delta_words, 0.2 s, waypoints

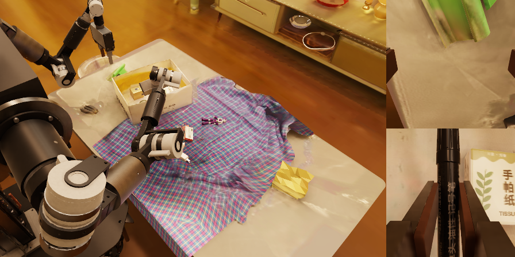R -170 953 1104, -6 80 60, 91 -20 36, 12. L -430 882 1262, -2 100 -3, 63 -2 -77, 74. Camera 1014, 0 75 67, 100 0 0

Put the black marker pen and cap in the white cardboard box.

R down 23 tipaway 0 close 12
